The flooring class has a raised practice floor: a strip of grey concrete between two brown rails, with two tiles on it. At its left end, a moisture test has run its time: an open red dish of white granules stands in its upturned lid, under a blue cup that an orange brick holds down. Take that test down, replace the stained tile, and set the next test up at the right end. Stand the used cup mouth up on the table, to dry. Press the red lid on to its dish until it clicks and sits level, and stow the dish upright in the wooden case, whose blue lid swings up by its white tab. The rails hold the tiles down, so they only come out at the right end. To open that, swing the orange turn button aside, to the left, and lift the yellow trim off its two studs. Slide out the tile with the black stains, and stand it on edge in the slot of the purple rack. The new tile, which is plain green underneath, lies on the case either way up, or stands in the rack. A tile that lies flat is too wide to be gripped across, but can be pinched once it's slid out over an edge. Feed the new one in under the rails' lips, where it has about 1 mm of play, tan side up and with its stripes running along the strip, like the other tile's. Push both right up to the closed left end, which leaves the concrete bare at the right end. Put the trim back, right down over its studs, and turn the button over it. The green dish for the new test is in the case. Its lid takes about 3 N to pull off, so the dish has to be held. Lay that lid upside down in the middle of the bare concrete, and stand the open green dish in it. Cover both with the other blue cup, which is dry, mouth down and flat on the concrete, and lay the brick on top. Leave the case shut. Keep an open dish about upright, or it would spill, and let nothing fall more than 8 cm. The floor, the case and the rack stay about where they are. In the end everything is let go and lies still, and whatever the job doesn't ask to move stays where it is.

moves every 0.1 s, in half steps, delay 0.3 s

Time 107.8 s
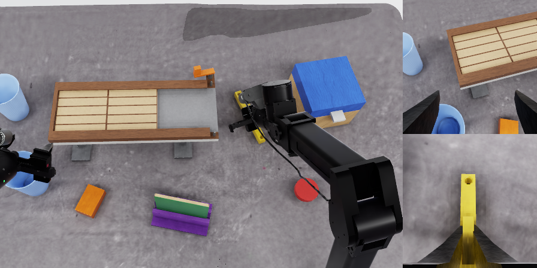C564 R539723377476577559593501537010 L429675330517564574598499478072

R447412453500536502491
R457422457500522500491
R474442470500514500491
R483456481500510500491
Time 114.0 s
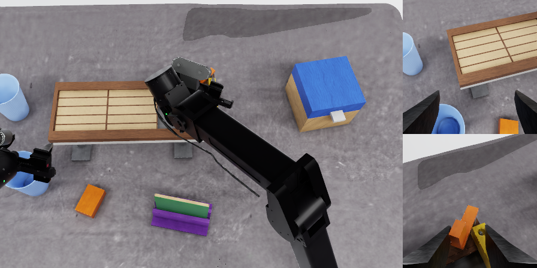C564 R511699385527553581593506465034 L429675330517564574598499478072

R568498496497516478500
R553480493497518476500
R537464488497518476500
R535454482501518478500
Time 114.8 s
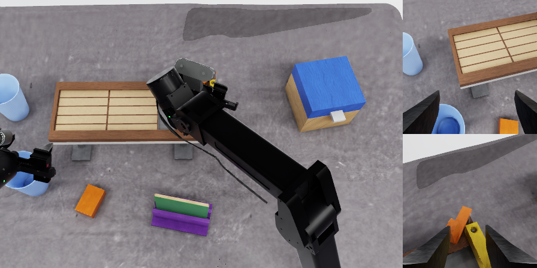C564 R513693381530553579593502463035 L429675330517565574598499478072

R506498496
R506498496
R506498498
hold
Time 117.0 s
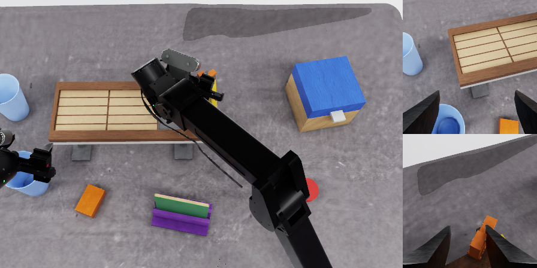C564 R507698389535551579591500459035 L429675330517565574598499478072

R494506500
R494506500
R494506500
R494506500
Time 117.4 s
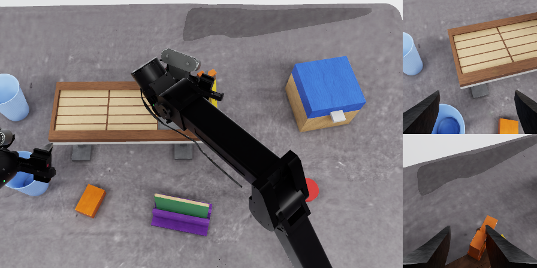C564 R507698389535551579591500459035 L429675330517565574598499478072

R494506500
R496504500
hold
hold
hold
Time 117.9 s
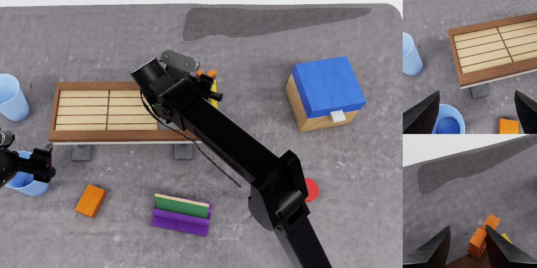C564 R507698389535551579591500460035 L429675330517565574598499478072

R504500498
R510498497
R514496497
R520488499
R526488500
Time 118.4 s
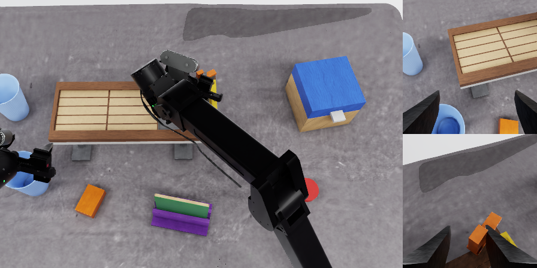C564 R506699389534552579592500460035 L429675330517565574598499478072

R526490500
R524490499
R524490497
R522490497
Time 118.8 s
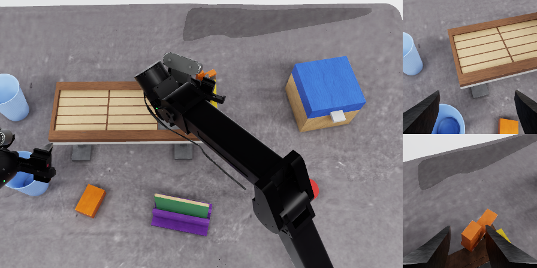C564 R508700388532553579592501462035 L429675330517565574598499478072

R522490495
R523492491
R522492493
R524490493502506496500
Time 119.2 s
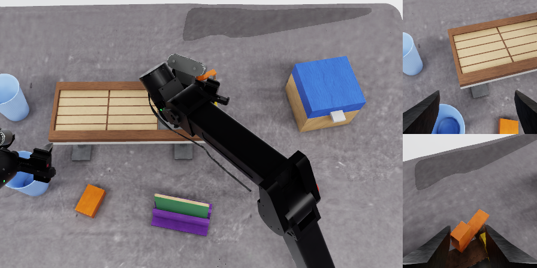C564 R510700387532553579592501462035 L429675330517565574598499478072

R527490492502506496500
R527490492502506496500
R529490492504506496500
R530490494504506496500
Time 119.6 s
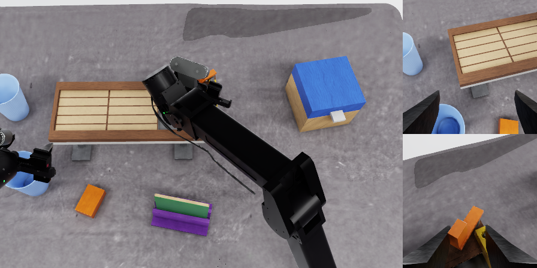C564 R511700385531553579593501462035 L429675330517565574598499478072

R530490494502506496500
R535490492502508494500
R500500500500500500500
R500500500500500500500
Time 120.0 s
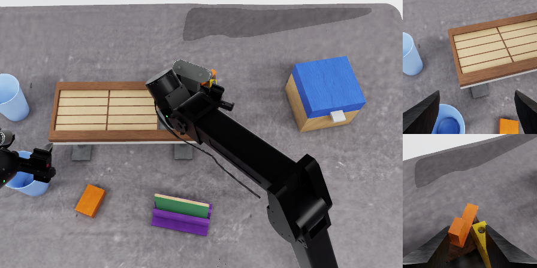C564 R511700384529553580593504463035 L429675330517565574598499478072

R506500500
R508498500
R510496501
R512496501
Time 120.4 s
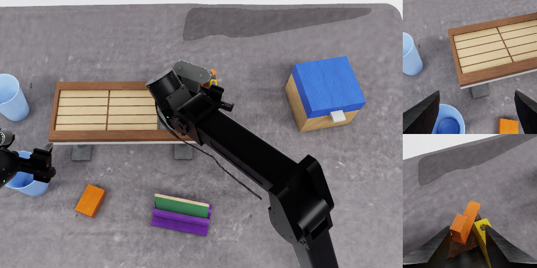C564 R510700383527554580593505465035 L429675330517565574598499478072

R505490512502508492500
R499484524503514488500
R488488529503512488500
R484498525501508490500
R487494509500504494500
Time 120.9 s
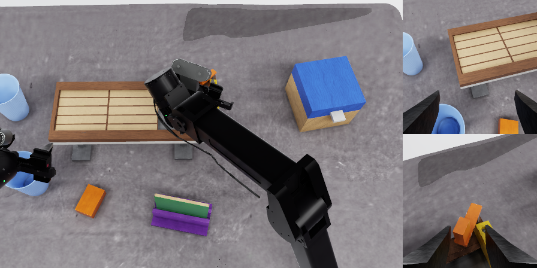C564 R510699385530553580593504463035 L429675330517565574598499478072

R494486496
R496468470498498502500
R501456452496492502500
R516468439482474507500
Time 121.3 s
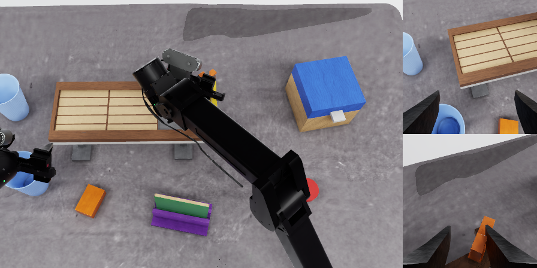C564 R508698389535551578591499459035 L429675330517565574598499478072

R532490440469456510500
R537506444463446510500
R537508446464444506500
R523524457472456502500
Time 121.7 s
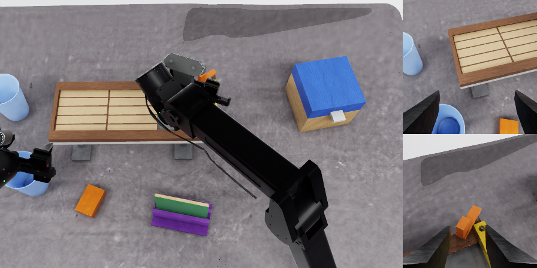C564 R509692379526558577595499469035 L429675330517565574598499478072

R510538471480468501500
R501546486490484501500
R496536498498494502500
R494514504
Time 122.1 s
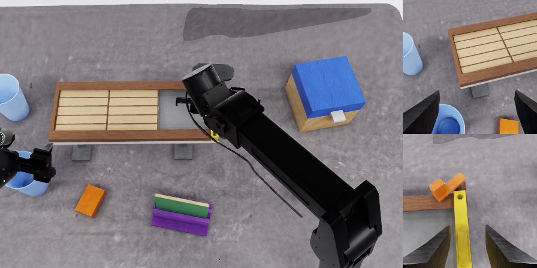C564 R517695370503574567600499497035 L429675330517565574598499478072

R494500506
R496498504
R496498502
R496498502
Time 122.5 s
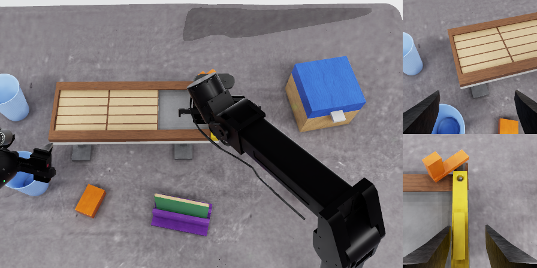C564 R517702368500577564600499502035 L429675330517565574598499478072

R496498502
hold
hold
hold
hold
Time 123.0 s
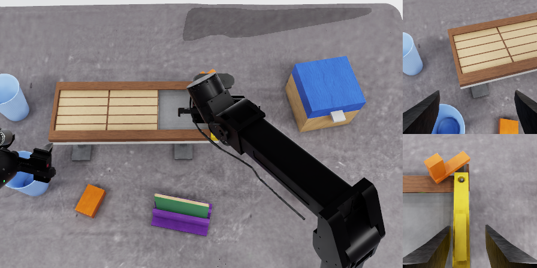C564 R517701368500576565600499502035 L429675330517565574598499478072

R498478500
R496456500
R479450523506508500500
R465460544512518501500
R462486562514526501500
R466502570516532499500
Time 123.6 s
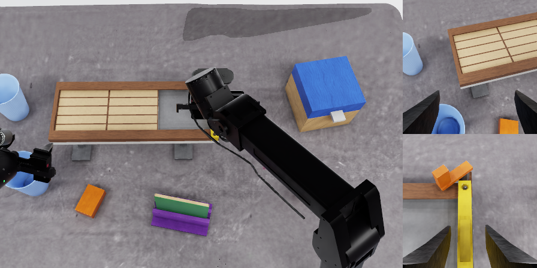C564 R515696370499575566600500502035 L429675330517565574598499478072

R486518561510524499500
R501530544504512498500
R516524529
R523516523
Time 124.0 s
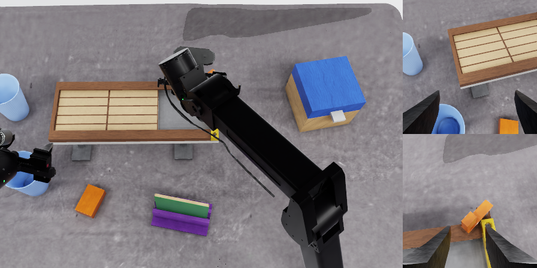C564 R507693382508569572599501488035 L429675330517565574598499478072

R530508502
R535504482
R541494476
R547492481
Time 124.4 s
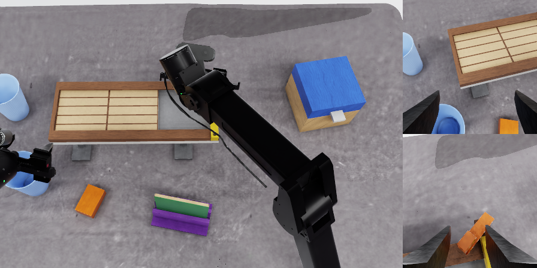C564 R510698387511568572599500485035 L429675330517565574598499478072

R543496491
R534496496
R518496499
R514496499
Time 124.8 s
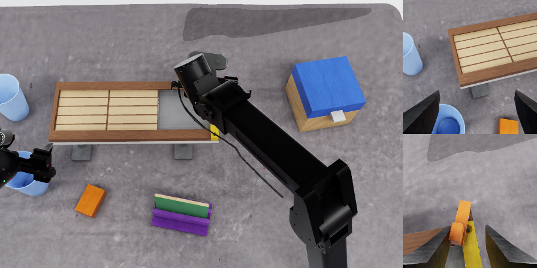C564 R515699383509569572599501486035 L429675330517565574598499478072

R496478494
R483462487
R485456483
R493466478
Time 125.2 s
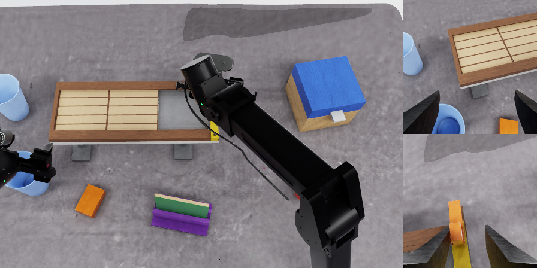C564 R518698382509569572599501486035 L429675330517565574598499478072

R507484486
R508488494
R506494498
R506496498
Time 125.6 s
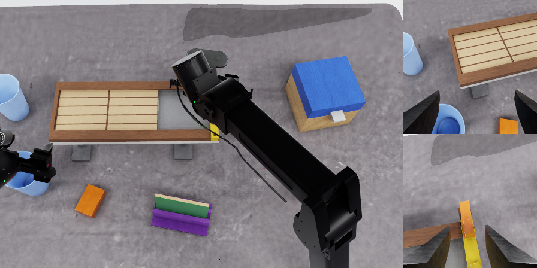C564 R514692379509568572599501486035 L429675330517565574598499478072

R506494498
R504494500
R504496500
hold
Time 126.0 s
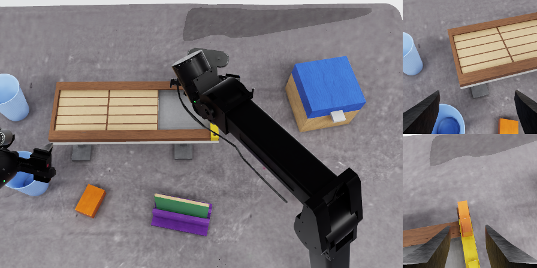C564 R515691379510569572599501486035 L429675330517565574598499478072

hold
hold
hold
R522502493504498498519
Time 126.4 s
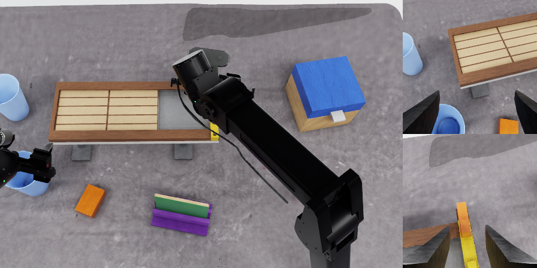C564 R515690379511568572599501485035 L429675330517565574598499478072

R543502489508496498519
R577500481516490499512
R602502476522484499500
R614508473526480500500
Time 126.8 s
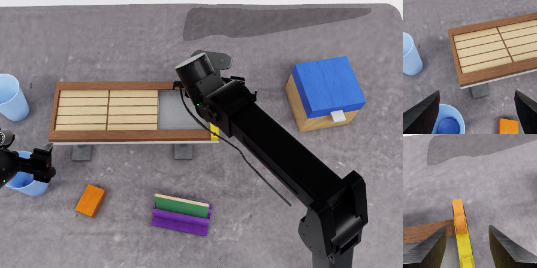C564 R518691377511568573599500485047 L429675330517565574598499478072

R612512475528476500500
R610518475528474500500
R610518475530474500500
R608518472530474500500
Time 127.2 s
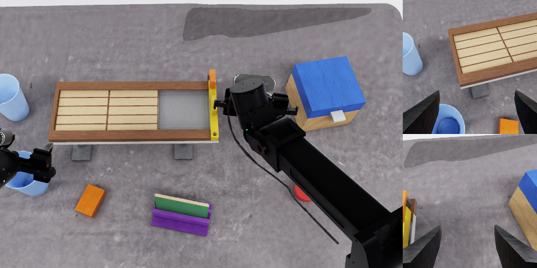C564 R540694371507559581600500491053 L429675330517565574598499478072

R606516472530474500500
R606514472532474500500
R606514470532472500500
R590508473528474500500
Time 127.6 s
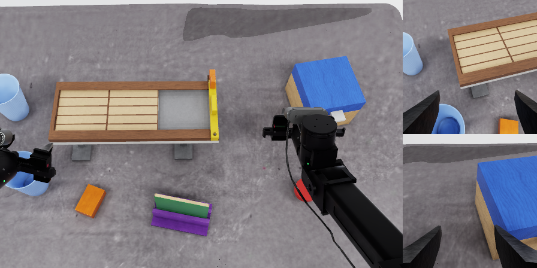C564 R565701364498546589600501502053 L429675330517565574598499478072

R576506475526474500500
R549502483520478499500
R529500486516482499500
R506494494510488499500
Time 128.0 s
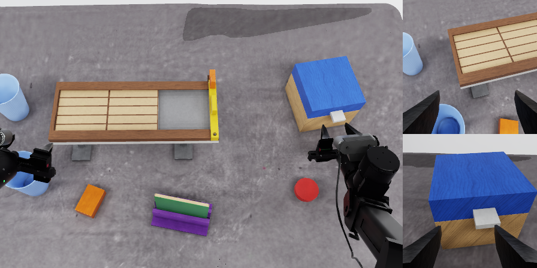C564 R588706358488532594599502512053 L429675330517565574598499478072

R496494496506492498500
R490494499504494498500
R492496500502494498500
R492498498
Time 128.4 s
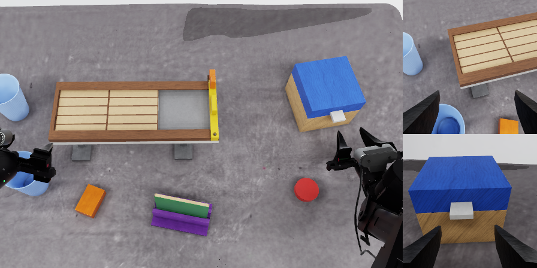C564 R595707356483525595598501518053 L429675330517565574598499478072

R492500498
R494498500
R496498500
hold
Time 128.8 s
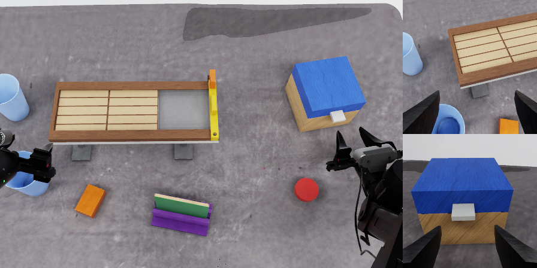C564 R594706356481524595598501519053 L429675330517565574598499478072

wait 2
R495506516
R492510532
R491514546
R493514554
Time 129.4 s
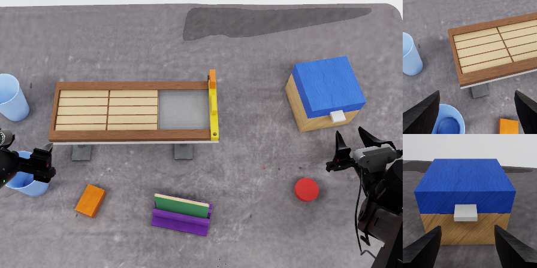C564 R593706356480524595598500521053 L429675330517565574598499478072

R493512546
R498506538
R503502520
R504500508
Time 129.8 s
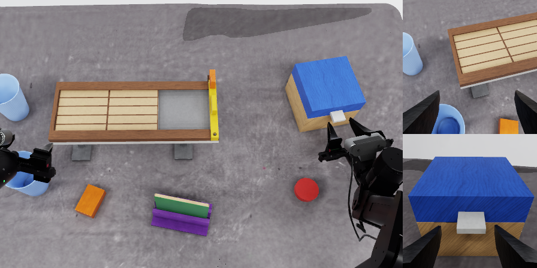C564 R590709364478525594597500522053 L429675330517565574598499478072

R504500502
R504500502
R504500502
R504500502
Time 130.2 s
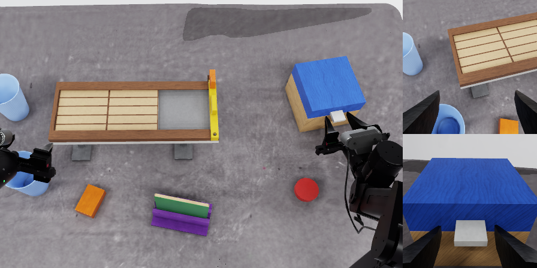C564 R590710367479524595598500522053 L429675330517565574598499478072

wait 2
R500500500500500500474
R500500500500500500474
R500500500500500500484
hold
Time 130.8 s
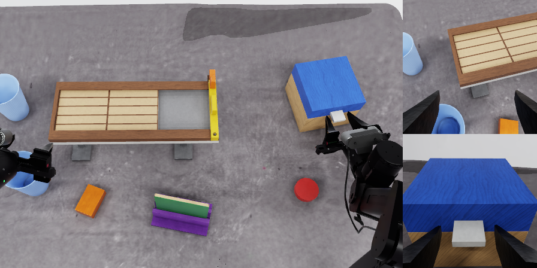C564 R590710368480524595598500521048 L429675330517565574598499478072

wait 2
R500478504496500500500
R498454508492500500500
R495426520488500497500
R494410530486500497507
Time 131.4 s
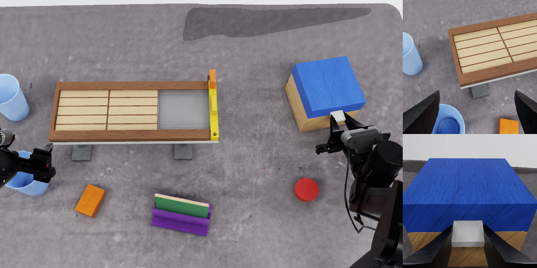C564 R591710368480525595598500521030 L429675330517565574598499478072

R491410544482500495500
R489420549480500495500
R486432559478502495500
R486440565478502495500
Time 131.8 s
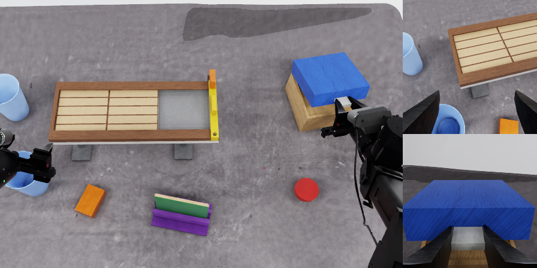C564 R589695373479532593598501521030 L429675330517565574598499478072

R485452575480502497500
R485460579480500497500
R483474587480502495500
R483484589478502495500
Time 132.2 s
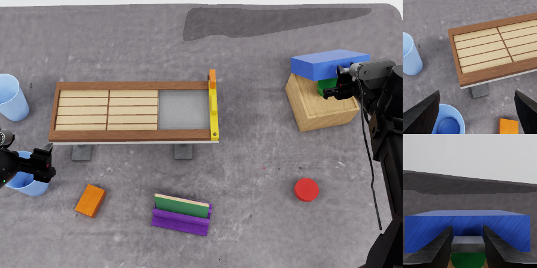C564 R586681386481542588598500521030 L429675330517565574598499478072

R485496589480502495500
R485508587480502497500
R490514568486502497500
R495516546490502497500
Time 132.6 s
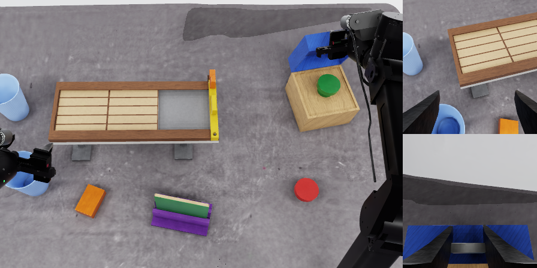C564 R582674404481553583598501522030 L429675330517565574598499478072

R501512520492502500500
R504508506
R504506500
R504506500
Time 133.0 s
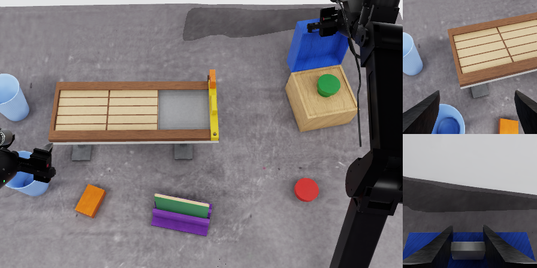C564 R580676416482559579598501522030 L429675330517565574598499478072

R506506500
R504506500
R504506500
R504506500
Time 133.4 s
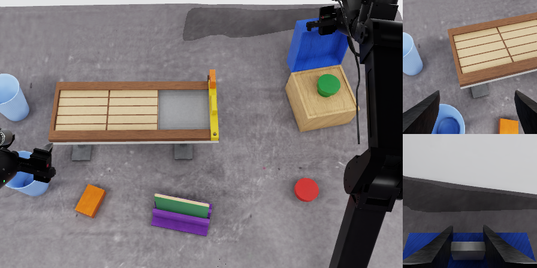C564 R579676417482560578598501522030 L429675330517565574598499478072

R504506500
R502504498
R502504498
R502504500
R502504500
R502504498
R502504498
R502504498
R502504498
R502504498
R500504498
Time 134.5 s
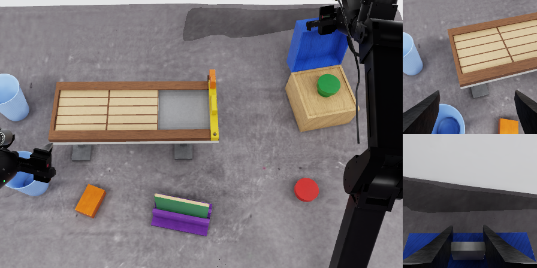C564 R579676417482560578598501521030 L429675330517565574598499478072

R502504498
hold
R502504498
hold
R500502498500500498522
R500500500500500498522
R496488506506498500514
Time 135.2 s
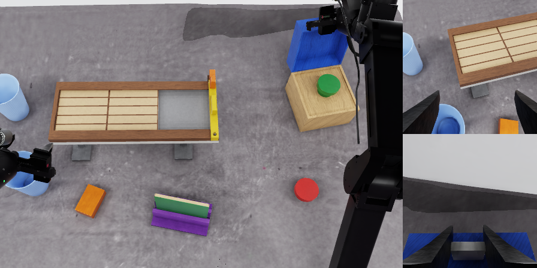C564 R579676417482559578598501521030 L429675330517565574598499478072

R490474507510494501500
R488480505508494502500
R490486503
R494488502
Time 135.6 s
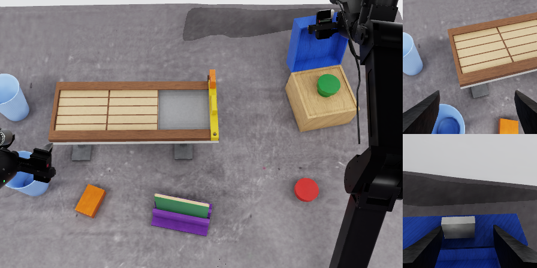C564 R582679416485562577598500519051 L429675330517565574598499478072

R496492500
hold
hold
hold
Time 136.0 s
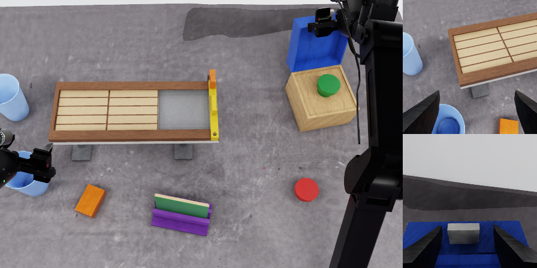C564 R581677416483560578598500521051 L429675330517565574598499478072

hold
R505486482498500500524
R508472462498500500524
R519494423494500498514
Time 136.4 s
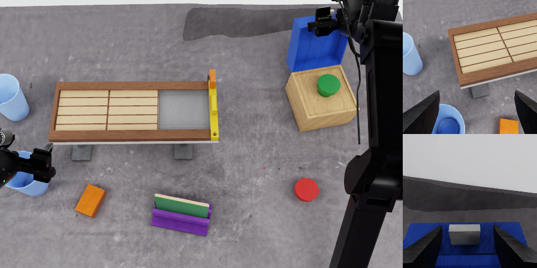C564 R580676416483560578598500521051 L429675330517565574598499478072

R528528396492500498500
R533564388488500495500
R531578390488500495500
R526576401490500495500
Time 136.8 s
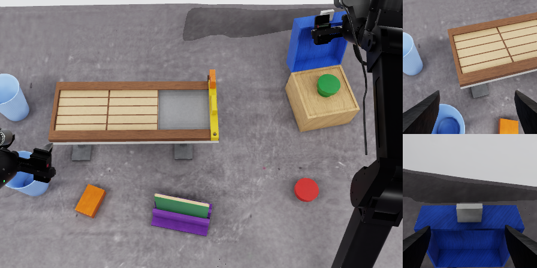C564 R582675406483562576598501521075 L429675330517565574598499478072

R523566411492500496500
R518544439
R513530457498498498500
R507512480
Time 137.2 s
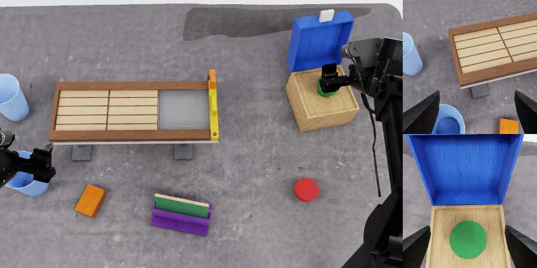C564 R587690384485569570598501520075 L429675330517565574598499478072

R504502494
hold
hold
hold
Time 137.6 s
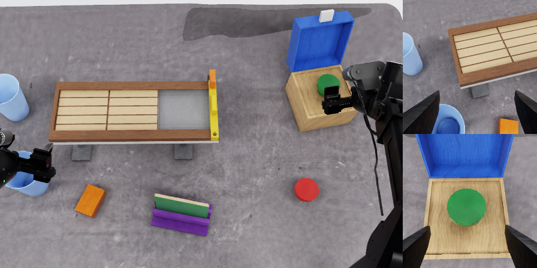C564 R589695377485571569598501520075 L429675330517565574598499478072

R497514516
R492528532500498498500
R487546547
R489550553
R493542546
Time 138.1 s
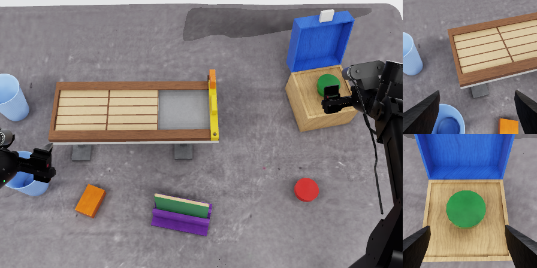C564 R589697378485571569598500521075 L429675330517565574598499478072

R496532538
R499514522
R501506510
hold
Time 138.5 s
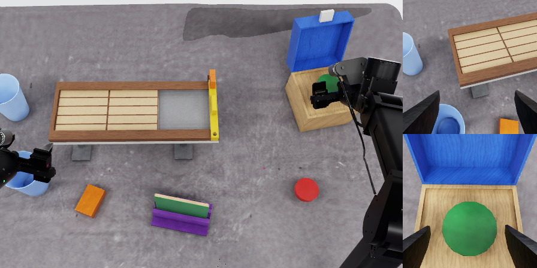C564 R586706387484571568597500522075 L429675330517565574598499478072

hold
hold
hold
hold
